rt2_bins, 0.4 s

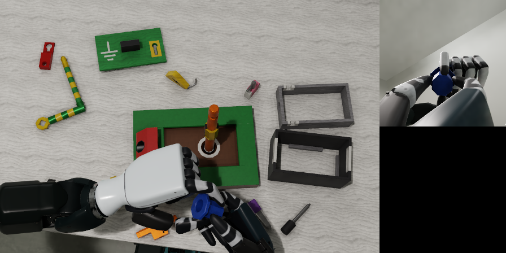R 339 -16 237, 20 66 72, 85 25 -46, 26, tips -6 70 200, 0 113 197, -12 80 139, -35 88 135, -57 99 133. L 337 -22 228, -28 -85 -44, 56 -52 65, 26, tips -15 84 185, -7 163 173, 5 111 123, 28 117 119, 51 127 115. Camera 196 -3 1006, 33 5 -94, 14 -99 0

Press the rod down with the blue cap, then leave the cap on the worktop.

0 128 128 128 130 128 127 255 128 128 128 128 128 128 128 128 128 128 128 128 128 128 128 128 128 128 127 129 127 117 127 119 125 128 133 128 128 128 128 128 128 128 128 128 128
